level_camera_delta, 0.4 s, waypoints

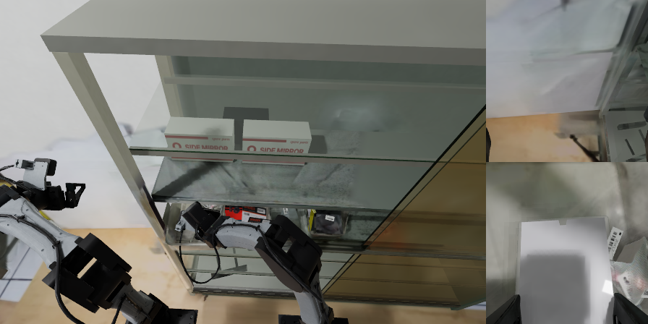R -128 832 448, -22 74 63, 21 -60 77, 58. L -506 584 421, 3 55 83, 100 1 -5, 98. Camera 877, 1 75 66, 100 -1 0

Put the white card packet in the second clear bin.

R503450487509483491496 L500500500
